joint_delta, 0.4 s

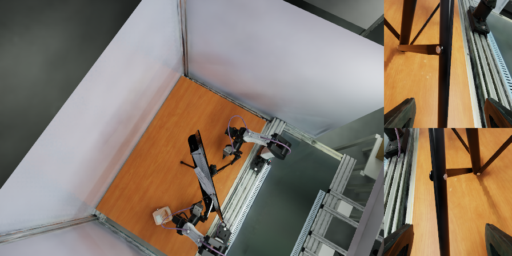R joints -1 82 38 -51 -61 -77, 192 -160 114, -3 88 -47, 95 -13 -30, 60. L joints 1 94 43 -64 66 92, 183 151 116, -16 -91 -37, -93 1 38, 61. Camera 284 131 1734, 13 -21 -97, -86 -51 0

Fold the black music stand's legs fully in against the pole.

R487608555353465315501 L500500500498500500499
